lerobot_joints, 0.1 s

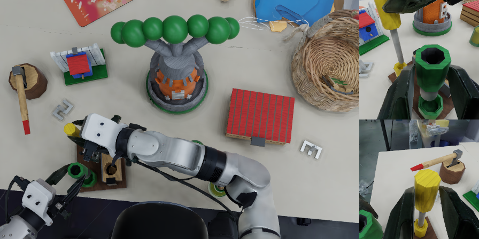R joints -71 -10 52 -1 56 34 -1, 243 203 159, 19 94 -28, 98 -20 -2, 23. L joints 52 40 33 -38 -45 -2 -37, 168 200 119, 81 -50 -30, -53 -85 -1, 30. Camera 96 -14 917, 24 2 -97, 7 -100 0
{"right_j1.pos": -71.5, "right_j2.pos": -10.4, "right_j3.pos": 52.2, "right_j4.pos": -1.3, "right_j5.pos": 56.4, "right_j6.pos": 34.4, "right_j7.pos": -0.7, "right_grip.pos": 28, "left_j1.pos": 51.7, "left_j2.pos": 40.0, "left_j3.pos": 33.4, "left_j4.pos": -38.4, "left_j5.pos": -44.8, "left_j6.pos": -2.1, "left_j7.pos": -37.3, "left_grip.pos": 37}

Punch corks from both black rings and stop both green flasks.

{"right_j1.pos": -71.7, "right_j2.pos": -10.1, "right_j3.pos": 52.7, "right_j4.pos": -1.0, "right_j5.pos": 55.7, "right_j6.pos": 34.0, "right_j7.pos": -1.2, "right_grip.pos": 10, "left_j1.pos": 52.4, "left_j2.pos": 39.6, "left_j3.pos": 33.0, "left_j4.pos": -38.4, "left_j5.pos": -44.8, "left_j6.pos": -2.4, "left_j7.pos": -37.5, "left_grip.pos": 20}
